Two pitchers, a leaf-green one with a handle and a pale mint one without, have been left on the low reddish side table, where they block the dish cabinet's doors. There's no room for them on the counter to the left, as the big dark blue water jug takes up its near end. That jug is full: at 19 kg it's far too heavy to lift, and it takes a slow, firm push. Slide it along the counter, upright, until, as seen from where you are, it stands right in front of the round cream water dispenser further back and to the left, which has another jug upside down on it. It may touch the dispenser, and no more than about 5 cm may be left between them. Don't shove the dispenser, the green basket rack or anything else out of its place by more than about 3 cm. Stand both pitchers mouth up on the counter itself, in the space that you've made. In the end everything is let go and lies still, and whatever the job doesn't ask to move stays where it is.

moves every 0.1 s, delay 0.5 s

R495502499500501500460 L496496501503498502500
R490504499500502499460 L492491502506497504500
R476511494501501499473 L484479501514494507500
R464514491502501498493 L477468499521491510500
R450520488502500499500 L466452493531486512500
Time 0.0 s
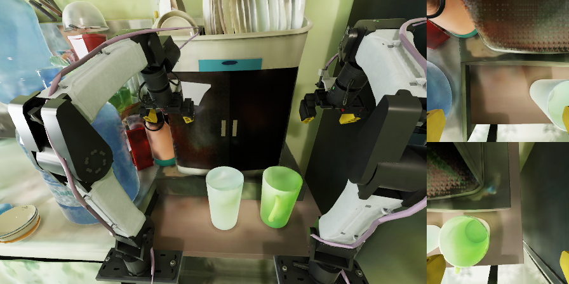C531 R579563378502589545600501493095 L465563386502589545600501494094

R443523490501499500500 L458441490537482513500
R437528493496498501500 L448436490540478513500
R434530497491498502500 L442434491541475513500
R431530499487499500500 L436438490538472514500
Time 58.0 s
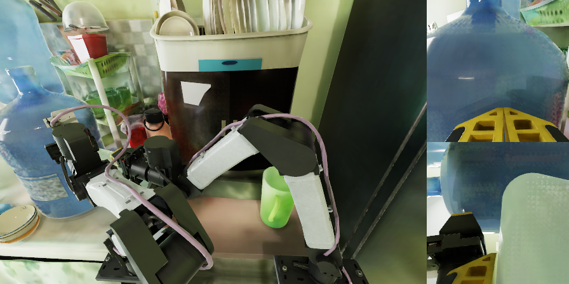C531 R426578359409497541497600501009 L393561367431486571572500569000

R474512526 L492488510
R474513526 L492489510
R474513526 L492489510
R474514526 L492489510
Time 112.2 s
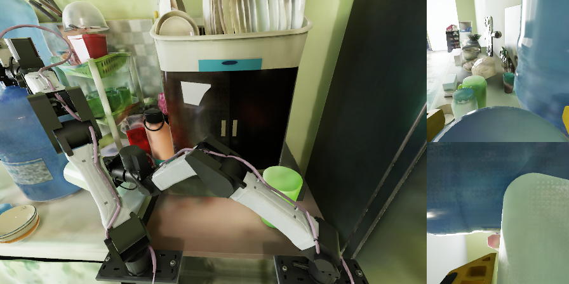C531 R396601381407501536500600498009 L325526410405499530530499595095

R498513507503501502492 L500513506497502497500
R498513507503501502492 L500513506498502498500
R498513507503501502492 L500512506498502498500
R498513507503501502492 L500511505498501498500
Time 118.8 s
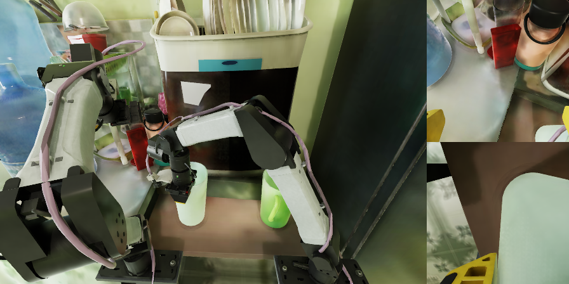C531 R472624359497600499524501597009 L428559376477565572595500531095

hold
hold
hold
R499501500
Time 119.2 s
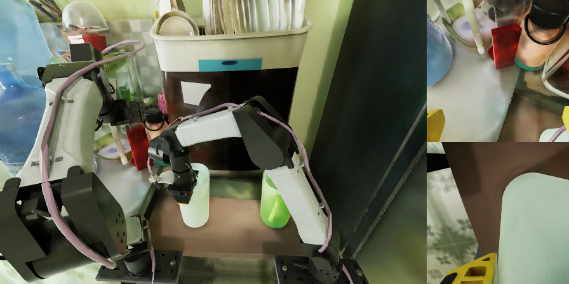C531 R475624358501600498523502597009 L427559376476565572595500531095

R498504500501500501492
R499508499
R500513499
R501516498
R502516497501500499492
R501513498
R501512498
R502510499
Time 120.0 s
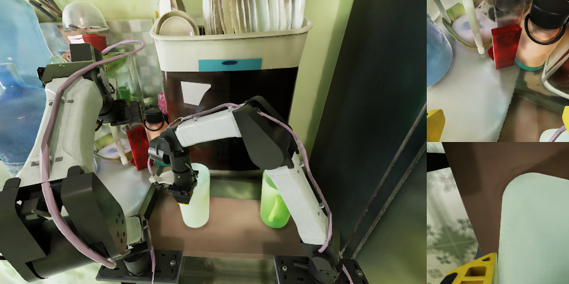C531 R475625358500600498523502597009 L427559376476565572595500531095

R502509498
R502509498
R502509498
R502509498
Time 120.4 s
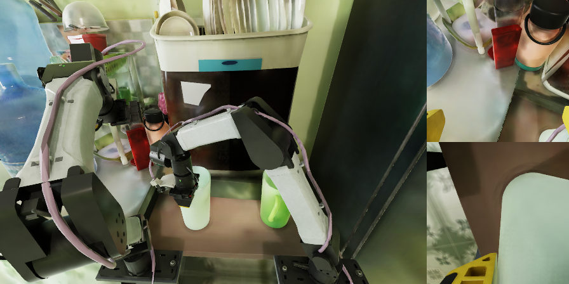C531 R475628358500600498523502597009 L427559376476565572595500532095

R502509498
R503508499
R502508499
R502508499
R502507499
R502508499
R501507499
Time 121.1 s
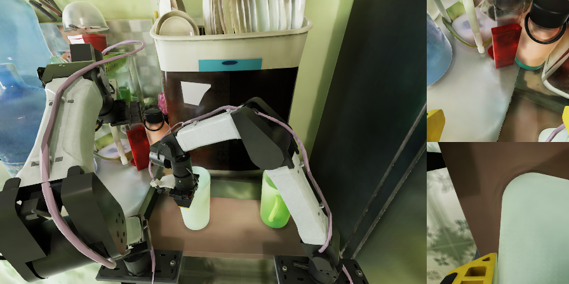C531 R475628358501600499523501597009 L428559376476566572595500532095

R501507499
R502507499
R502508499
R502508499
R501507499
R501507499499500498540
R501508499499500498540
R502507499499501498527
R503506498
R503506497
R503506497
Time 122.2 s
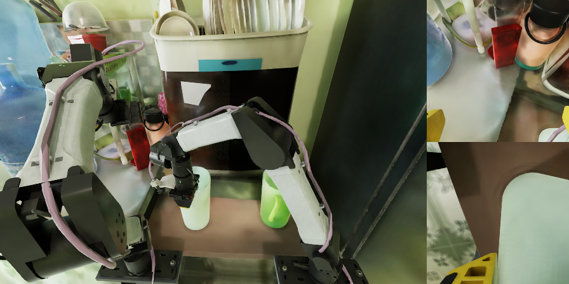C531 R475628358500600499523501597015 L428559376476566572595500532095

R503506498
R503505498
R503505498
R503505498
R502505498
R502505498
R502505498
R502505498
R502505499
R502505499
R502505499
R502505498
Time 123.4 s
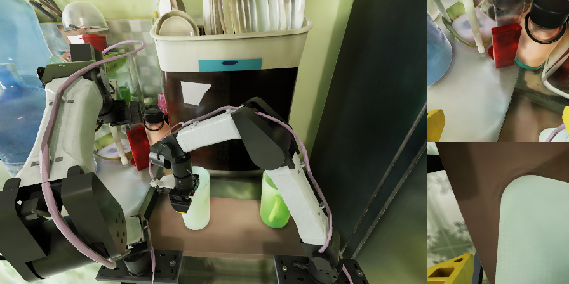C531 R475628359500600500523500597047 L428559376476566572595500532095

R502505498
R504500497 L500500500500500500460
R505496497498500497500 L500500500500500500460
R506483496497500496500 L500500500500500500479
R507470496497500496500
R506450497498500497500
R505432499500501500500
R512422504502504503500
R522420506504506504500
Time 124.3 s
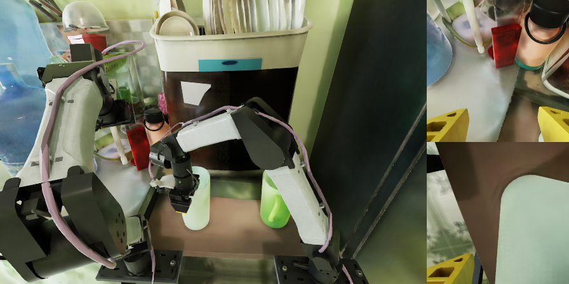C531 R475628358500600500523500597047 L428559376476566572595500532055

R541422509506511506500 L503504502499502500500
R552419513509514508500 L506508504498504499500
R566424511511518510500 L514521508495508498500
R576435507512520509500 L521533512491511497500
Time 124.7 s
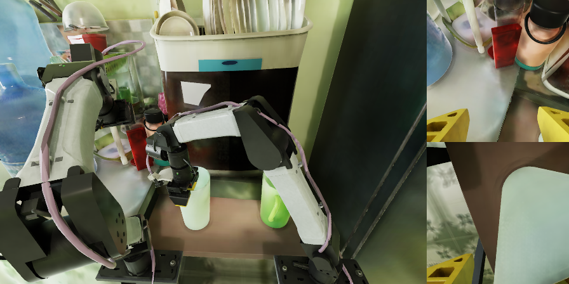C531 R475619358504600498524501597047 L428559376476566572595500532055

R581447502512521508500 L533551515486516496500
R580453502513523509500 L540561516482519495500
R577456503515525510500 L546567510480521495500
R577457505516526511500 L548568505480522496500
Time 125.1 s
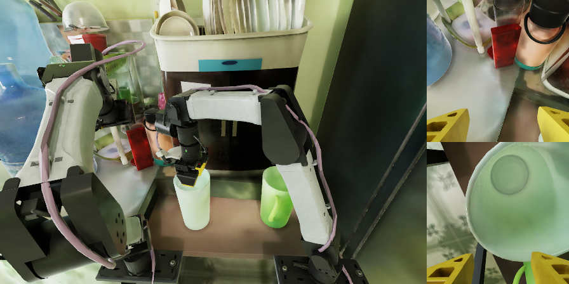C531 R485601363501600502534498594047 L428559376477566572595500531055

R575456505519528512500 L548567496481521497500
R575456504520530512500 L547563489482521497500
R575456501522531511500 L539554485484518498500
R574456500524532510500 L532547484486515499500
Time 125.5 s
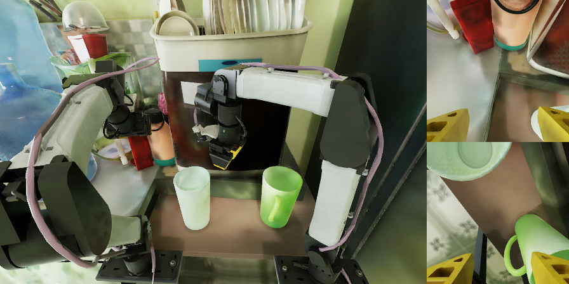C531 R511588364497599512556492582047 L439574380492577563599499513055

R573457498525532507500 L522535486489511500500
R572457497526532505500 L515526488492508500500
R570457496526530502500 L508517492495505500500
R568458494526529499500 L504512494496503500500
